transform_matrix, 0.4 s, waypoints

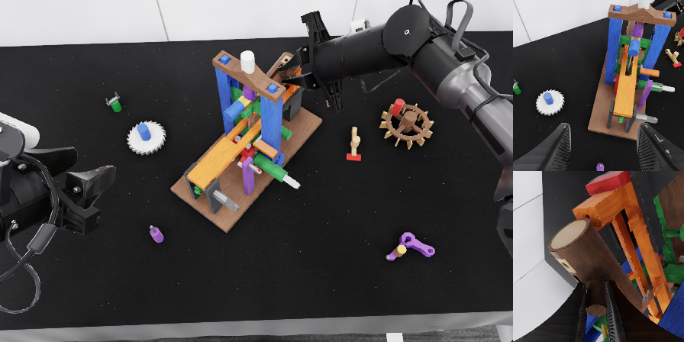R 450 -61 180, 37 64 -68, -73 -25 -63, 13. L 231 185 296, 68 -38 -62, -48 -88 2, 48. Camera 2 -3 704, 47 0 -88, -4 -100 -2
right matrix: 0.571 -0.734 0.369 0.450 -0.729 -0.247 0.638 -0.061 -0.377 -0.633 -0.676 0.180; gripper: 0.013
left matrix: 0.553 -0.480 0.681 0.231 -0.288 -0.877 -0.385 0.185 0.782 0.017 -0.624 0.296; gripper: 0.048

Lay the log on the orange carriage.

right matrix: 0.577 -0.712 0.400 0.451 -0.752 -0.273 0.600 -0.063 -0.318 -0.647 -0.693 0.185; gripper: 0.000
left matrix: 0.554 -0.480 0.680 0.231 -0.289 -0.877 -0.384 0.185 0.781 0.016 -0.624 0.297
